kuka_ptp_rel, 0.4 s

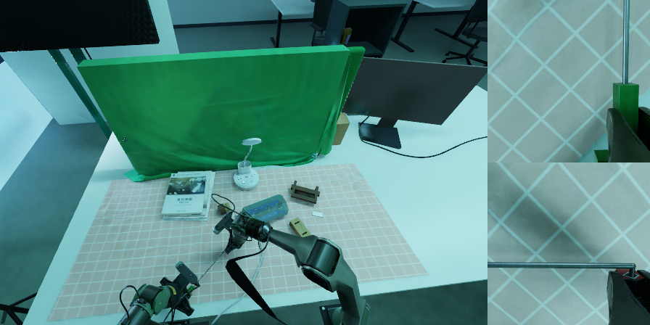R joints 51 118 -90 -1 57 4, 281 46 60, 11 10 -99, 72 -69 1, 15. L joints -24 45 -18 -5 52 26, 112 235 66, 19 -18 -96, -70 -72 0, 14. Camera -42 31 916, 66 -4 -75, -8 -100 -2

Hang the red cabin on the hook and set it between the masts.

R: PTP_REL {A1 -0.05, A2 0.15, A3 -0.12, A4 -0.30, A5 0.19, A6 -0.03}
R: GRIP(29.7)
L: GRIP(0.0)
